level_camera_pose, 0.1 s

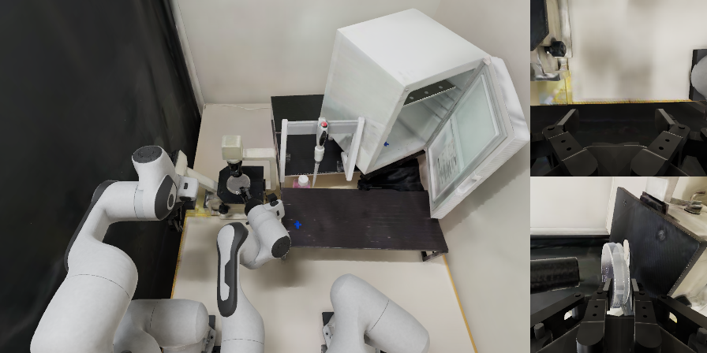R -110 953 559, -41 41 81, 17 91 -37, 20. L -301 863 418, -1 100 -3, -1 -3 -100, 85. Camera 1177, -2 83 55, 100 3 0
R472738390459541581517591463020 L425716355499600497499497400085

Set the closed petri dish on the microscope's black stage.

R473740391460539583517592465010
